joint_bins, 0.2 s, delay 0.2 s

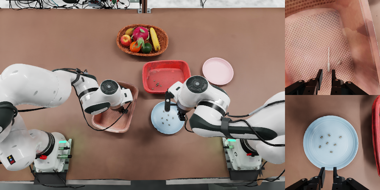R joints 40 -17 28 -155 12 139 -27, 150 -170 152, 0 -1 -100, 100 -8 0, 21. L joints -58 7 -5 -153 4 159 -38, 191 162 40, 0 0 -100, -50 -87 0, 22. Camera -89 23 1049, 35 0 -94, -1 -100 0

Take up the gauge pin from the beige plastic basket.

128 128 128 128 128 128 128 60 128 130 128 128 129 130 127 62
